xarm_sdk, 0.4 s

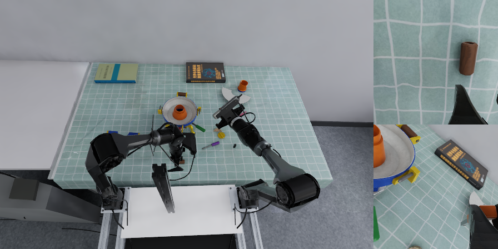R 343 -192 227, 87 25 -43, 45 -76 47, 16. L 170 22 76, 0 0 -100, -100 -3 0, 35. Camera -194 -8 968, 52 -2 -85, -1 -100 2
right.set_servo_cartesian([342.7, -191.8, 226.8, 132.3, -50.5, 71.2])
right.set_gripper_position(135)
left.set_servo_cartesian([170.1, 21.9, 76.0, 179.9, -0.2, -88.2])
left.set_gripper_position(301)

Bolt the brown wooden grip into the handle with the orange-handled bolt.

right.set_servo_cartesian([342.7, -191.7, 226.8, 132.2, -50.5, 71.3])
right.set_gripper_position(0)
left.set_servo_cartesian([169.5, 11.1, 54.0, 180.0, 0.0, -88.3])
left.set_gripper_position(304)
